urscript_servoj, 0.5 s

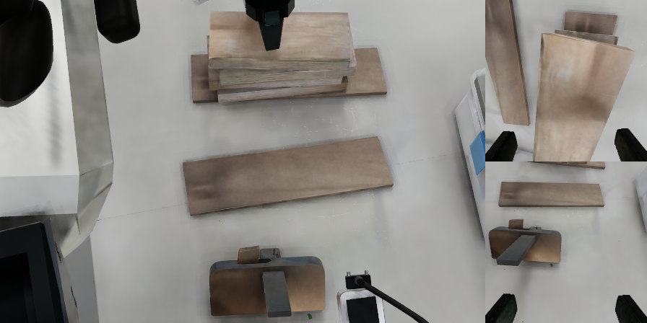R joints -18 -49 -12 -114 95 -89 25, 303 -231 191, 11 62 -78, 99 -9 7, 86. L joints -39 72 -27 -122 -105 -79 40, 297 225 167, 3 -22 -98, 2 98 -22, 86. Camera 161 -311 988, 7 37 -93, 98 -19 0
servoj([-0.3068, -0.8578, -0.2052, -1.9973, 1.6553, -1.5565, 0.4447]) # right
rq_move(0) # right
servoj([-0.6850, 1.2560, -0.4630, -2.1231, -1.8297, -1.3796, 0.7052]) # left
rq_move(0) # left

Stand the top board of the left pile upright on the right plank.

servoj([-0.7073, 1.3182, -0.5926, -2.2088, -1.9649, -1.2875, 0.7572]) # left
